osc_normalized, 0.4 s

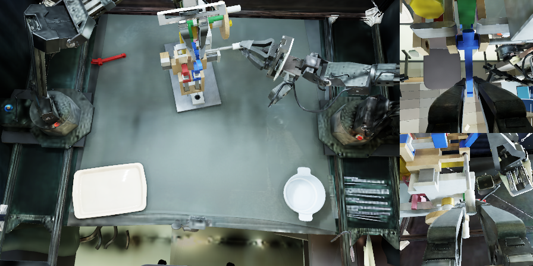R 119 -95 286, 29 96 0, 1 -1 100, 12. L 67 19 328, -72 -17 -67, 22 -98 1, 8. Camera -303 -5 972, 27 2 -96, 4 -100 -1

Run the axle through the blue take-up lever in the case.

[-0.007, 0.027, -0.002, 0.000, 0.000, 0.000, 1.00, 0.000, 0.000, 0.000, 0.000, 0.000, 0.000, 1.00]
